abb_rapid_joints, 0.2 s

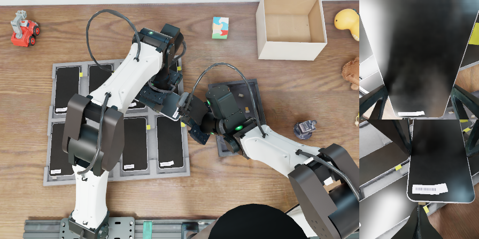R joints 32 94 42 6 -25 -18, 297 14 72, 31 68 -67, 87 -48 -8, 0. L joints -25 124 104 -75 4 -85, 359 74 85, -11 -3 -99, 87 -49 -8, 76. Camera 18 15 885, 33 1 -94, 0 -100 -2
T_ROB_R: MoveAbsJ [31.9,94.4,41.6,5.8,-24.9,-17.8], vmax, fine, tool0;
T_ROB_R: g_MoveTo 0.0;
T_ROB_L: MoveAbsJ [-25.3,124.5,104.4,-75.0,4.4,-84.9], vmax, fine, tool0;
T_ROB_L: g_MoveTo 76.0;

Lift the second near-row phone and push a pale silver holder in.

T_ROB_R: MoveAbsJ [32.1,94.8,41.4,6.1,-24.2,-17.5], vmax, fine, tool0;
T_ROB_L: MoveAbsJ [-25.3,124.3,104.1,-74.7,5.3,-84.6], vmax, fine, tool0;
T_ROB_L: g_MoveTo 60.4;
